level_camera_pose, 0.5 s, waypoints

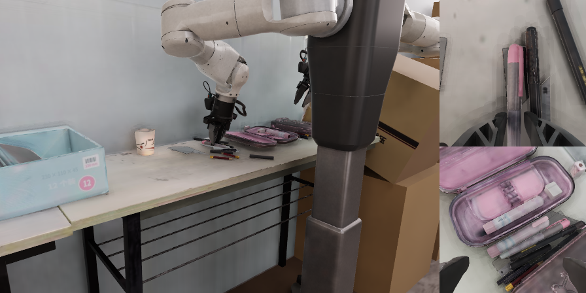R 320 173 1302, -46 89 -7, -14 0 99, 82. L -11 292 1142, -19 97 18, 68 0 73, 16. Camera 315, 0 26 97, 100 -1 0
R580543575454589493486500599082 L497573535481597518568500573016

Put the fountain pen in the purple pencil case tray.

L497574536481596518568500573002
